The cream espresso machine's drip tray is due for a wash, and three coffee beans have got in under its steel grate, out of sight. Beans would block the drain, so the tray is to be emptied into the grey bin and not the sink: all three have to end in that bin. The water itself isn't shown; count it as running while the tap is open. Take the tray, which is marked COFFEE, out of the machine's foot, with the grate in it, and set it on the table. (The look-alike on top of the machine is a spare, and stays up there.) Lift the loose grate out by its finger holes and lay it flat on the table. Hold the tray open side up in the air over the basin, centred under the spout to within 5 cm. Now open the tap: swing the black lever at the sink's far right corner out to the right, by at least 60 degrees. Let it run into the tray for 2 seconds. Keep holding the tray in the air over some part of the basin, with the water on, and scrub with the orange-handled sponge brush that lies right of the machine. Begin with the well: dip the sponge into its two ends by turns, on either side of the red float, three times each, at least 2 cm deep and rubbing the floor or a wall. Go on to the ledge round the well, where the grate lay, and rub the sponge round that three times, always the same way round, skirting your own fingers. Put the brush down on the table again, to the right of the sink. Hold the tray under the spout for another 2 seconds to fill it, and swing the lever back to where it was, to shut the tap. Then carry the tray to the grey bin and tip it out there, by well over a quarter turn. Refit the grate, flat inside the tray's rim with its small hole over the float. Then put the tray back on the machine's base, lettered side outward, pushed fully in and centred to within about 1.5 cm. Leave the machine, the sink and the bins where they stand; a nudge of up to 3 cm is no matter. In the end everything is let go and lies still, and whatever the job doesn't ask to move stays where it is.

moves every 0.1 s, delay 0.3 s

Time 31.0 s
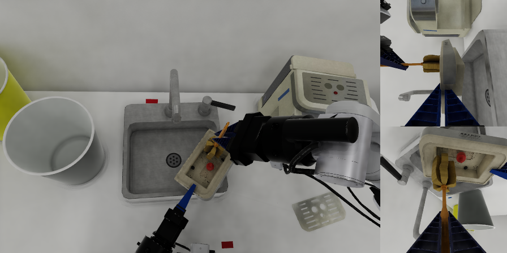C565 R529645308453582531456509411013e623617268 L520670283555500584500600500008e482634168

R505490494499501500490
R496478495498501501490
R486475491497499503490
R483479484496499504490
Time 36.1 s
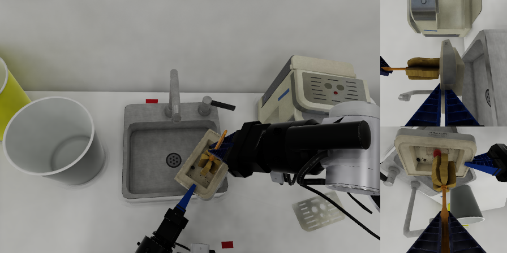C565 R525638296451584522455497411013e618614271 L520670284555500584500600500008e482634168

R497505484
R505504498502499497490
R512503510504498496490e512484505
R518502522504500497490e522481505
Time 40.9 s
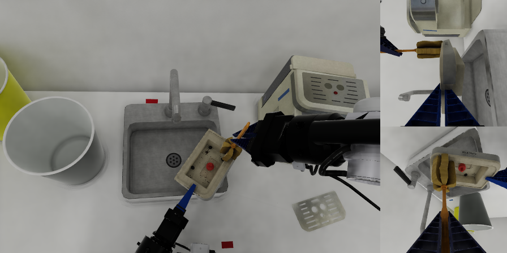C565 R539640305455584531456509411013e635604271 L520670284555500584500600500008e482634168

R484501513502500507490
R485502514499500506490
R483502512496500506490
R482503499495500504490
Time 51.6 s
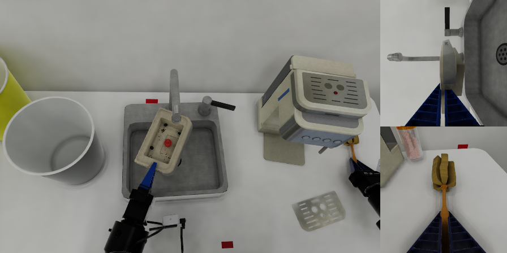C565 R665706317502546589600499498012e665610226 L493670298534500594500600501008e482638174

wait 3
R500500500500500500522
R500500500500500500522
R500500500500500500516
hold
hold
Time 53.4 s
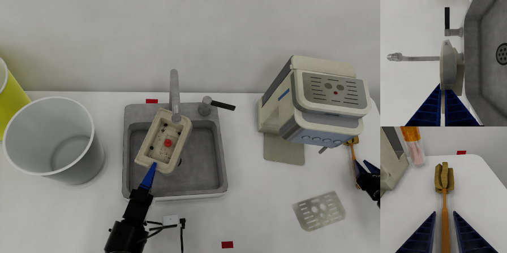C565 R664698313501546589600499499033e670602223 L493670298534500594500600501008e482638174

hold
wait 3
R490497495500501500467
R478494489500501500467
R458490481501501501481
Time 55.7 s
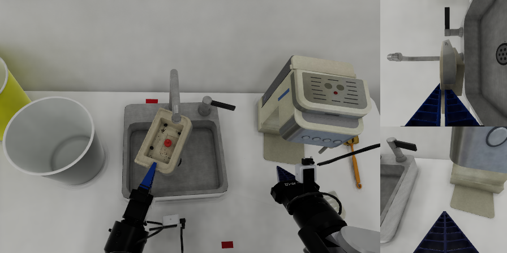C565 R578677301486555582599499517000e649629229 L493670298534500594500600501008e482638174

R470478555496507500500
R475483559496507500500
R477488561496506500500
R481497561496502499500
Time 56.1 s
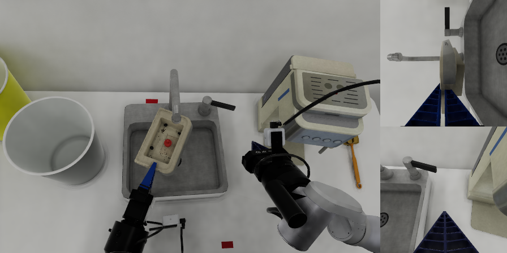C565 R560669319490561578599500513000e626635246 L493670298534500594500600501008e482638174

R483503562496498499500
R489515550497498499500
R493522538498498500500
R497527516
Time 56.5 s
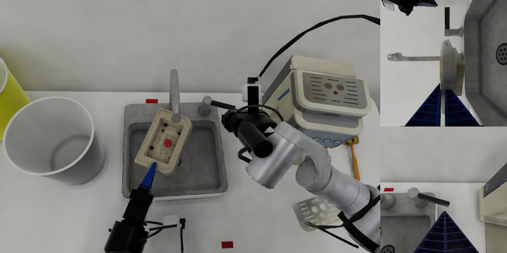C565 R548666343493566575600500509000e609628261 L493670298534500594500600501008e482638174

R501523501
R497515484e507503497
R496506475499499499500e512503497
R492504470497496498500
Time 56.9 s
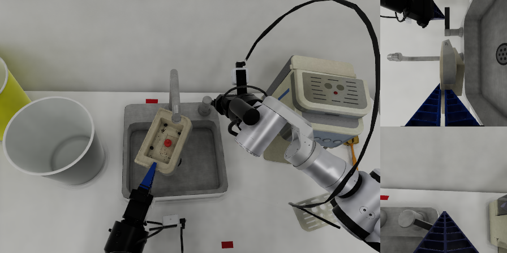C565 R545674355491568573599500512000e602623266 L493670298534500594500600501008e482638174

R490505471497496500500
R488504474498496500500
R485504475498496500500
R483503479499496500500e501499500
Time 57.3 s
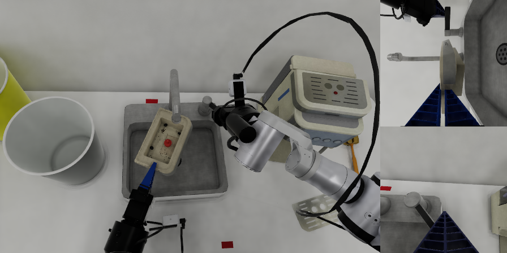C565 R544676346490569572599500514000e605625264 L493670298534500594500600501008e482638174

R482502482500496500500e500498502
R486500489501496499500
R488500493501497500500
R492499497
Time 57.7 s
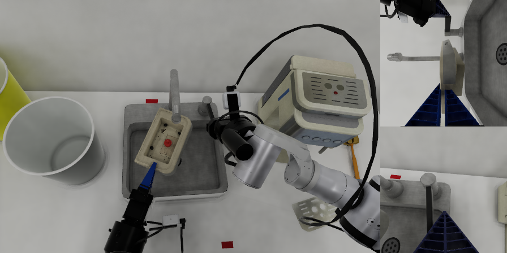C565 R539677337487570570598500518000e606627263 L493670298534500594500600501008e482638174

R495499499
R497499500
R497499500
R497499499
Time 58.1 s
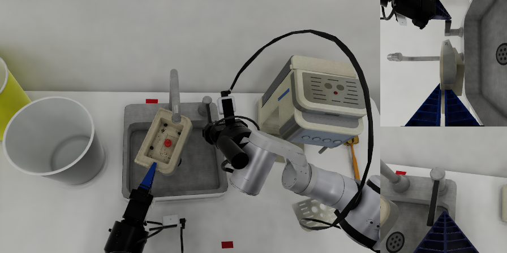C565 R536677335485570570598499521000e605626263 L493670298534500594500600501008e482638174

R497499499
R497499500
R498499500
R498499500
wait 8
R501489492500499500523
R505479484500499500523
R516478467496495499516 L495494489
R526482453492491498500 L490488479500499500492
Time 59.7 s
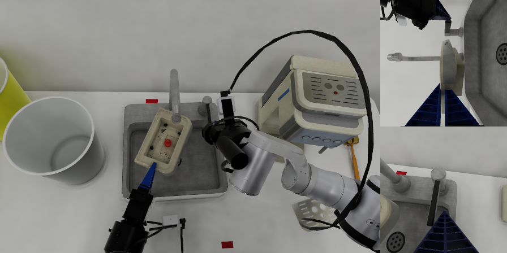C565 R536676334485569570598499522004e606626263 L493670298534500594500600501008e482637174

R536494450490488497500 L484481467
R540505450488487496500 L481476459500498500492
R548510453488491495500 L474470464
R550510457489493496500 L471464472500498500492
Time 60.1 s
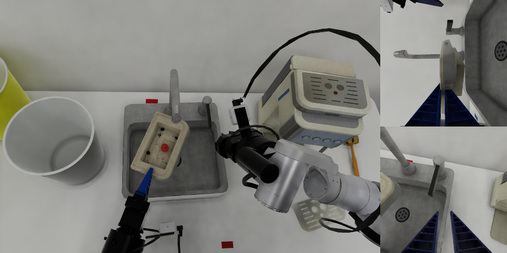C565 R543669319479575563595499532023e617626261 L490667292533500594500600500008e481633168

R554511462490497496500 L469458489501497501492
R557511466491501497500 L469457503500496501492
R559512470492503497500 L467457514501496501492
R562513473492505496500 L465461517501496501492
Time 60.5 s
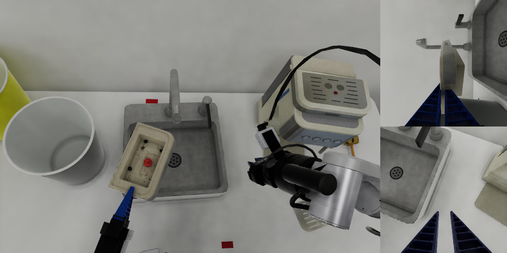C565 R563673300477586546589500545023e637623254 L479654278530500595500600500008e479622156

R562513473492506496500 L460467518501496501492
R563512474493506496500 L456472518501496501492e469490511
R563513473493506496500 L451481517500496501492e470492514
R563513473492506496500 L448489515500496501492
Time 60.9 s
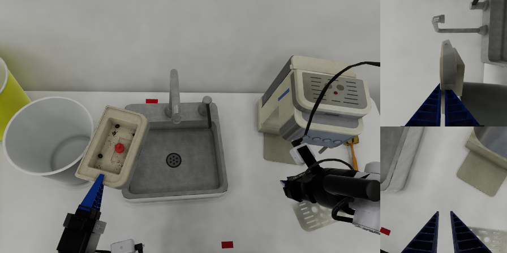C565 R587678289483592536591501541023e656615241 L464638283524500597500600500008e471615155

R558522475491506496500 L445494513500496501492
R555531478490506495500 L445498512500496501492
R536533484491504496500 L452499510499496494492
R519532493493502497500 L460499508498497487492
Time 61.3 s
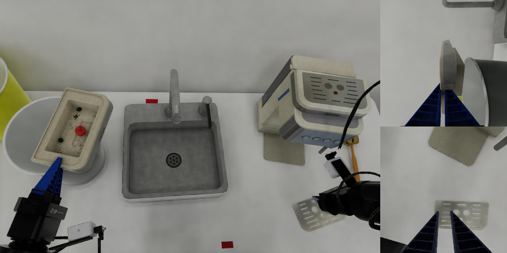C565 R611683279489596527594501534023e669601228 L444631289519500598500600500008e459613160

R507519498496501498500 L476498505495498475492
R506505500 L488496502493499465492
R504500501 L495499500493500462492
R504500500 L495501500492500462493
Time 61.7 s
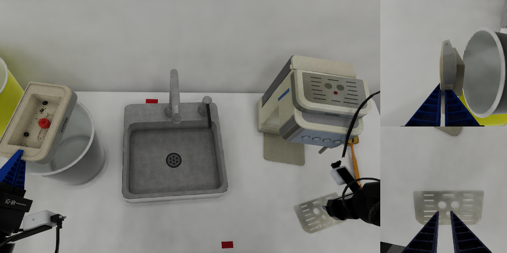C565 R623696274494598517595501530023e670600225 L426630292515500599516599498008e450610166

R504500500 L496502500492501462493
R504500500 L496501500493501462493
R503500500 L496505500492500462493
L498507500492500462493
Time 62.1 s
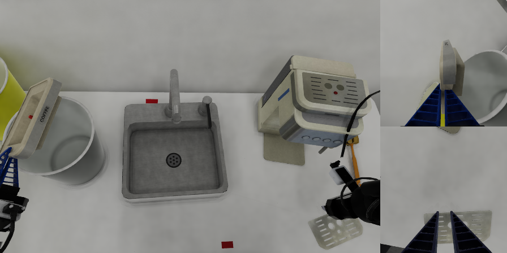C565 R623696274495598516596500529023e670601225 L423629292514499599568572491008e444602168

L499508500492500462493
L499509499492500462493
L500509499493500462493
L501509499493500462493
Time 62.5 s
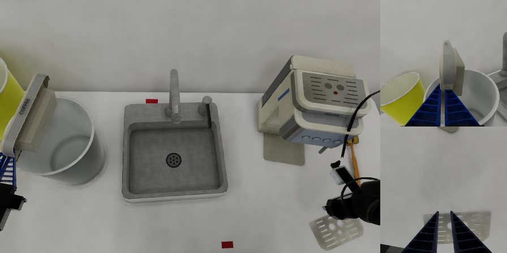C565 R624696274495599516596500529023e670601225 L421630293514499599597520486008e439595171

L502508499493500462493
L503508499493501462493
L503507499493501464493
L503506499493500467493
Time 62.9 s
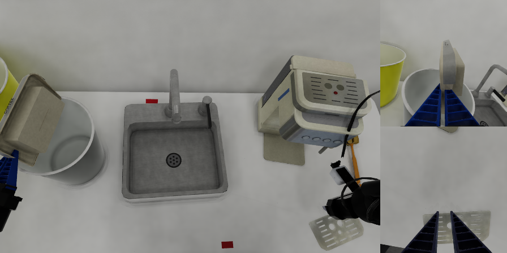C565 R624696274495599516596500529023e670601225 L421632292513499599591461487008e436591176

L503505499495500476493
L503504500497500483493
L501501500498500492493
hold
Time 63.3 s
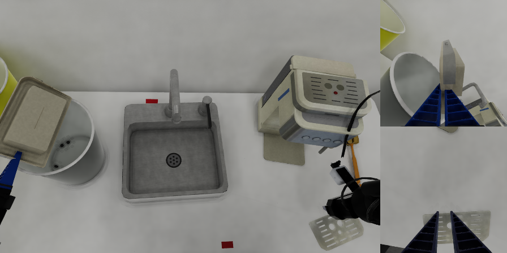C565 R624696274495599516596500529023e670601225 L423635292514500599559420492008e433588180

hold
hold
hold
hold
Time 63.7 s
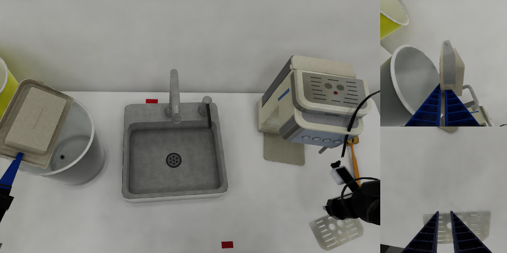C565 R624696274495599516596500529023e670601225 L423636292514501599550414494008e432587181

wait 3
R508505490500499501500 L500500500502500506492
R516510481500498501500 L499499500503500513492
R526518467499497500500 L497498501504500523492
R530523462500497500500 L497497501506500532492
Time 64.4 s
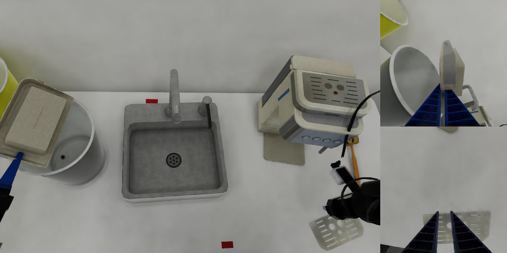C565 R625697274495598517596500530023e670600224 L423635292514500599552415493008e433587180

R521521472 L497496500507500537492
R507516487 L496495500507500540492
R499509498 L497494500508500540492
R499505498 L498495500508500540492
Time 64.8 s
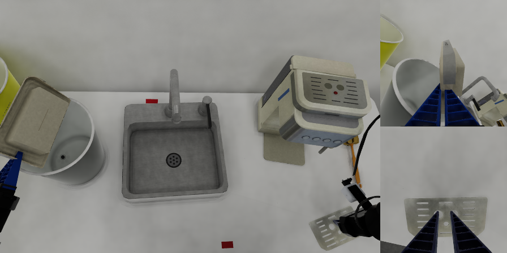C565 R635704263494598517594500533023e673594217 L422635292514500599581443488008e434590178

R498503500 L507494498509501540492
R498504500 L516492496510502540492
R498502500 L522492494510503539492
R500500500 L500500500500500500492
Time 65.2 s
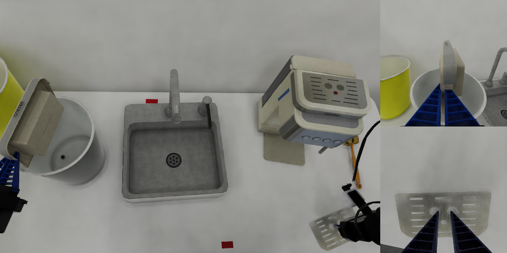C565 R636707261495598517594500533023e673595215 L422633292515500599599503485008e438594173

R500500500 L500500500500500500492
L504502498502501513492
L504499499501500503492
hold
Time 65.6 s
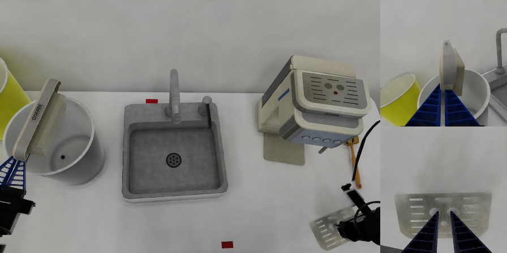C565 R636707262494598517594500533023e673595216 L426631291517499599592535484008e441597169

hold
hold
hold
hold
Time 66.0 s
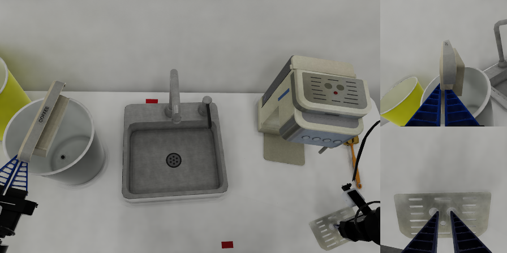C565 R637707262494598517594500533023e673595216 L427631291518499598590542484008e442598168

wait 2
L504499499502501507492
L508498497503502514492
L515495496506502524492
L520494494508503534492
L533497488510505535492
L542500483511507534492
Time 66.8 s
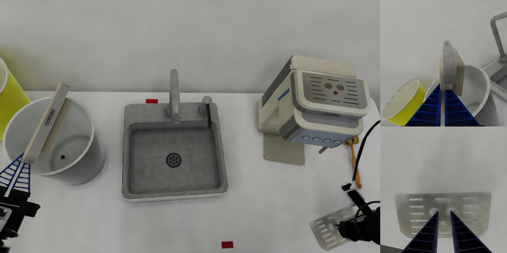C565 R636707262494598517594500533023e673595216 L430631290519499598581556484008e444599167

L552506476510509526492
L558510472508510519493
L560514471507511516493
L560513471507511516493
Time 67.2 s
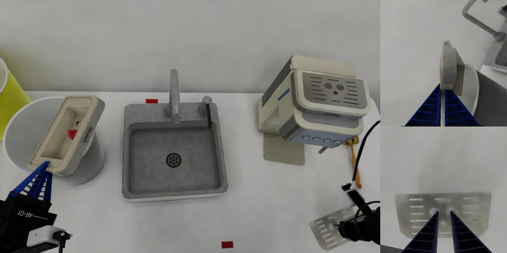C565 R636707262494598517594500533023e673595216 L444631284528499596541591489008e453604160

L560516473506511514493
L561517475506512512493
L562520480505512509493
L562523483503513506493
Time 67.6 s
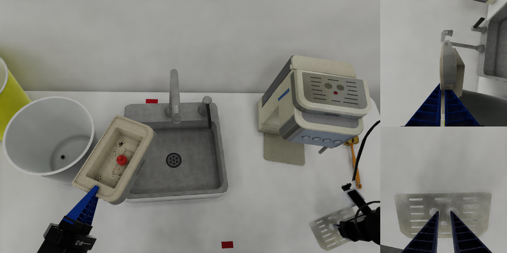C565 R636707262494598517594500533023e673595216 L469637273543499590513599494008e463607154

L562525488501514503493
L561527492500514501493
L561530494500514501493
L561531495499514500492
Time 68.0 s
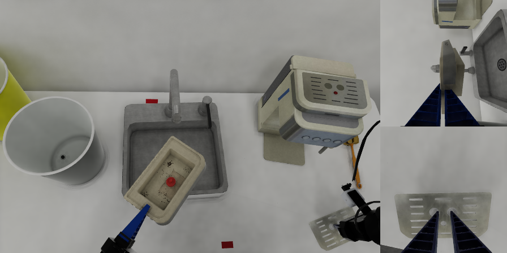C565 R636707262494598517594500533023e673595216 L495646266558502581499600499008e468610153

L560531495499514500493
L560531494499515500492
L561531495499515500492
L561531495499514501492
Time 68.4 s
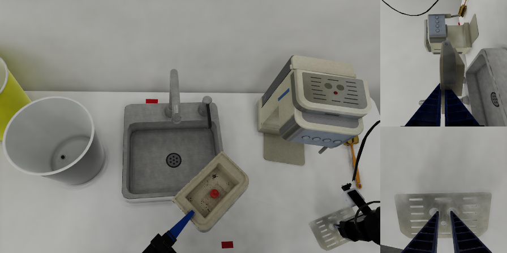C565 R636707262494598517594500533023e673595216 L520659265574503568496600499008e467620160

L554539496498511503492
L547547497497509504492
L531546500496505505492
L519541501496502505492
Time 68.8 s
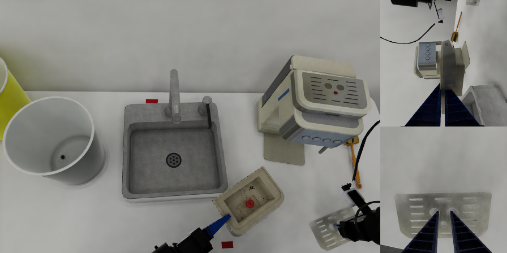C565 R636707262494598517594500533023e673595216 L545672264585506552494600498008e469631172

L509528500498501503492
L504517498
L502508498
L501503499
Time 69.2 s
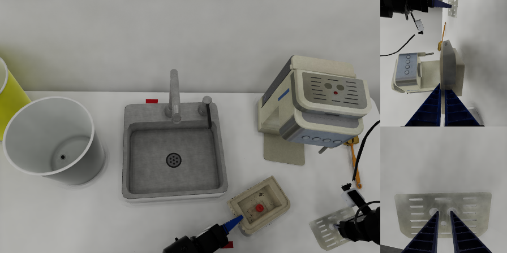C565 R636707262494598517594500533023e673595216 L556689265587514546488599494008e474639181

hold
hold
R499500499
R498501499
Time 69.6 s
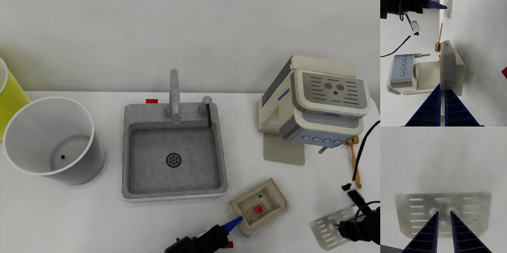C565 R636707262494598517594500533023e673595216 L556693264588514546487599493008e476640183

R498501499
R498501498
R498500499
R498500498
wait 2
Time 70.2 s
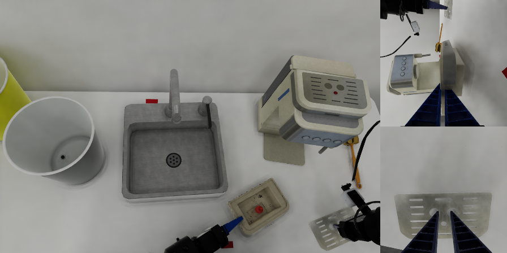C565 R636708262494598517594500533023e673595215 L556692264588514546487599494008e476640183

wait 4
R500500500500500499477 L500500500500500500540
R500500500500500499477 L500500500500500500540
R500500501500500500488 L499500501500500500540
R501500501500500500488 L499500501500500500534
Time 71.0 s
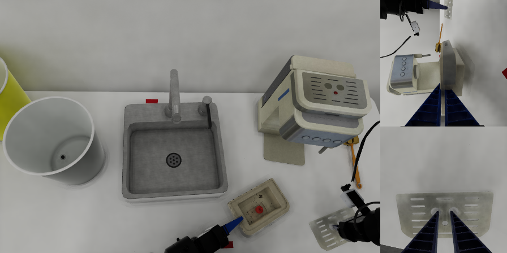C565 R636708261494598517594500533018e673595215 L556692264588514546487599494012e476640183

R501500501500500500488 L499501500500500500521
L499501500500500500509
R501488500 L491500496
R501476500 L483500493
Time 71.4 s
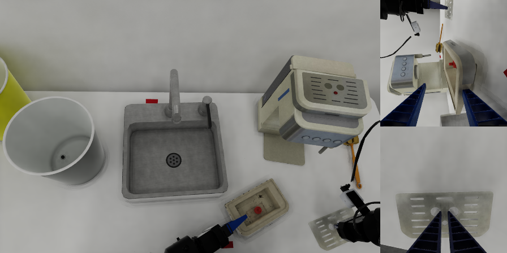C565 R636708261494598517594500533014e673595215 L557692264588514546488599494066e476640183

R496464502 L474500489
R492458502 L470498488500499501500
R476466506501498500490 L462488490500494502500
R461477510500496500490 L456476493499490502500
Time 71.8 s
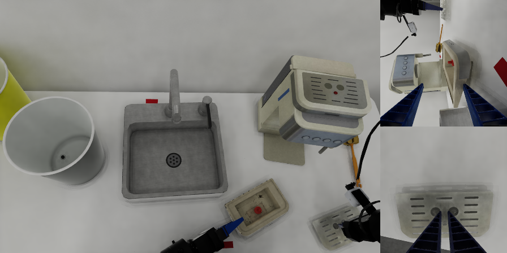C565 R636701261495599516595499533014e674590217 L552692262588514545488599494071e474638180

R449487514501495501490 L455472493499489502500
R447494516501496501490 L456472494500489502500e496469465
R446497515501496501490 L466479495500491501500e501476473
R447496517501496501490 L475484496499493501500
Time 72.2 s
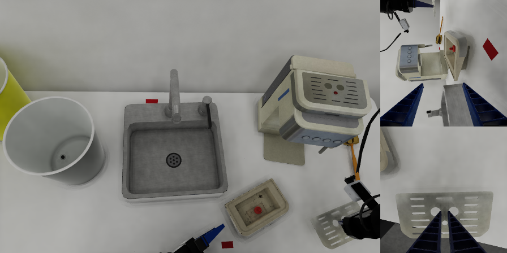C565 R626689263496599516594499535014e673589221 L536686257583516553487599492071e469630171

R447497515500496501490 L488492498500497501500
R449497516501496500490e462539536 L496498500
R449497515501496500490
R449498515500496500490
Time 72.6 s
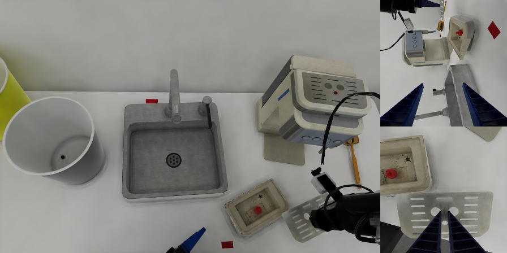C565 R603688268494599516592500539014e663611232 L524678255576518562486598489071e468621161

R451499515500496500490
R452500515501496500490e461503539
R467509510e476496529
R482517507
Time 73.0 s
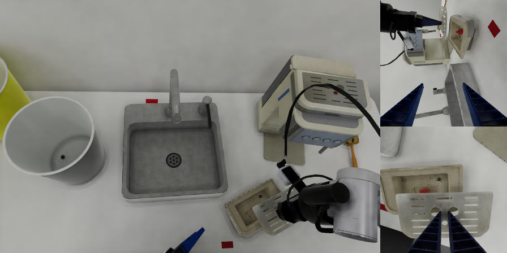C565 R582687273493599515590500544014e646624246 L524678255576518563486598489071e468621160

R495513502
R498503501
hold
hold
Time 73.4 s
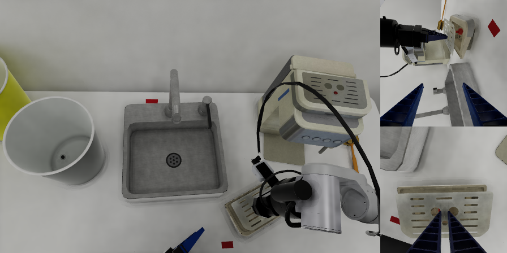C565 R570691276493598516588499547014e635625255 L524678255576518563486598489071e468621160

R499506500
R498512499
R499513497
R499511498e501496504
R500509499e502494506
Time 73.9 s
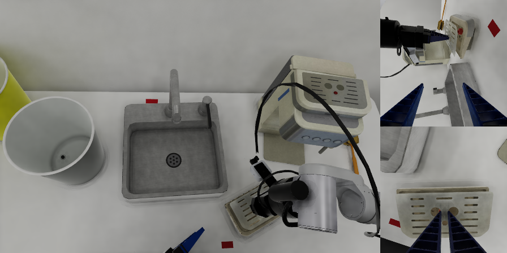C565 R569693277492598516588499547014e635625255 L524678255576518563486598489071e468621160

R502507500
R501503500
hold
hold
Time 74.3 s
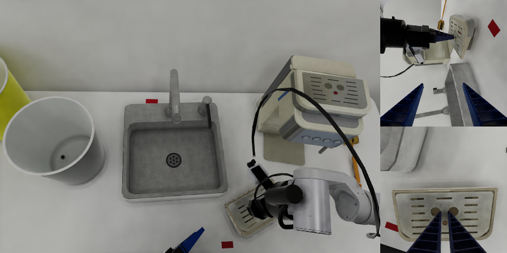C565 R569697276492598516588499547014e635625255 L524678255576518563486598489071e468621160

hold
R501501500500500500514
R501501500500500500510
R501501500500500500507
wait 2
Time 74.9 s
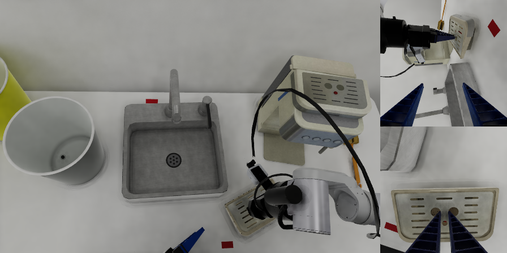C565 R569698276492598516588499547019e635625255 L524678255576518563486598489071e468621160

hold
R500489498500501501500
R501478497500502503500
R503481486502507514500
R507490476503513523500
R511498467502516524500
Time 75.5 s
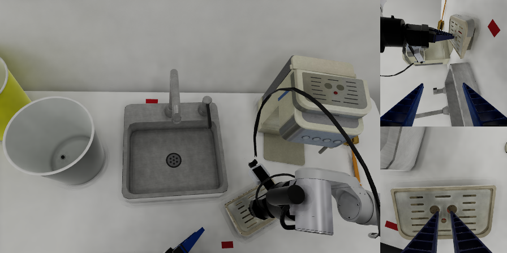C565 R569695275492598516589500546023e638624253 L524678255576518563486598489071e468621160

R509499469502518523500
R509502467500521522500
R509504469499523520500
R508507473498522520500
